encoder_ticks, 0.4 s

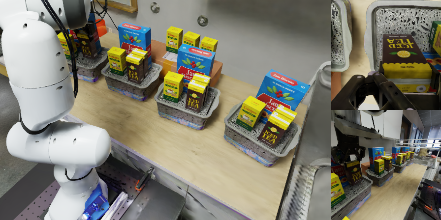R joints 25 12 18 -108 -12 126 39, 490 418 214, 17 3 -98, -17 99 0, 61. Camera -161 -398 790, 59 34 -73, 52 -85 2
2333,2186,2257,823,1909,3479,2495,61

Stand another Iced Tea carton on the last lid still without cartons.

2332,2207,2256,821,1911,3515,2496,22
